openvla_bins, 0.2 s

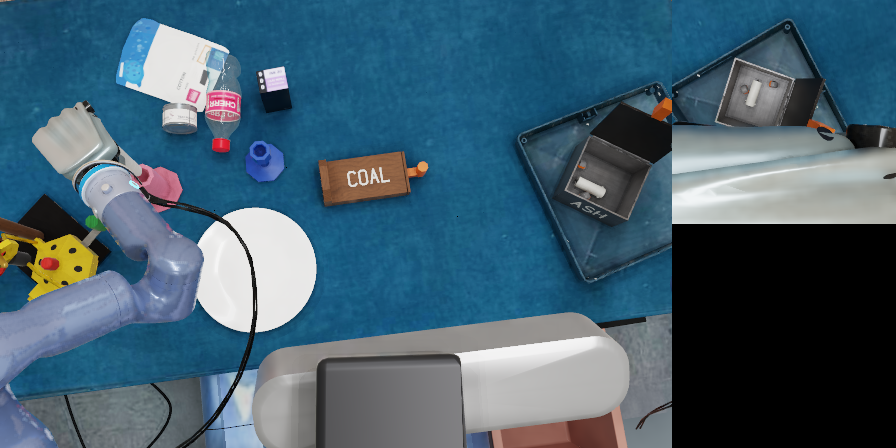R 470 -137 904, -20 6 98, 13 -99 9, 52, tips -36 76 134, -34 147 133, -28 83 92, -42 84 79, -72 97 92. L -312 -102 919, 21 0 98, -62 -77 14, 16, tips 16 84 122, 13 124 123, 15 85 84, 29 85 71, 58 99 87. Camera 1121, 0 -16 -99

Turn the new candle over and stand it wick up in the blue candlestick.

132 121 131 122 125 134 165 128 128 128 128 128 128 128 128 128 128 128 128 128 128 128 128 128 128 128 128 128 0 128 128 128 128 128 128 128 128 128 128 128 128 128 128 128
